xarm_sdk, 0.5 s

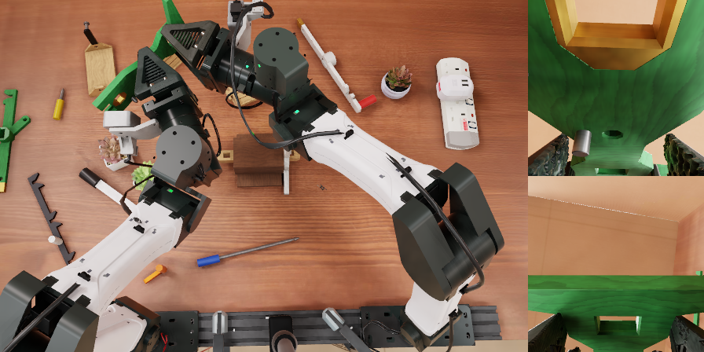R 421 148 305, 48 88 -2, 14 -10 -99, 60. L 389 179 299, 92 38 9, -13 9 99, 55. Camera 27 19 880, 30 0 -95, -3 -100 -1
right.set_servo_cartesian([421.4, 147.9, 304.5, -91.0, -9.7, -28.3])
right.set_gripper_position(555)
left.set_servo_cartesian([388.6, 179.0, 299.5, 84.7, 7.6, 111.8])
left.set_gripper_position(512)

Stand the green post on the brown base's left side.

right.set_servo_cartesian([421.6, 148.0, 303.7, -91.0, -9.6, -28.3])
right.set_gripper_position(169)
left.set_servo_cartesian([389.6, 178.7, 299.5, 84.7, 7.6, 111.5])
left.set_gripper_position(137)
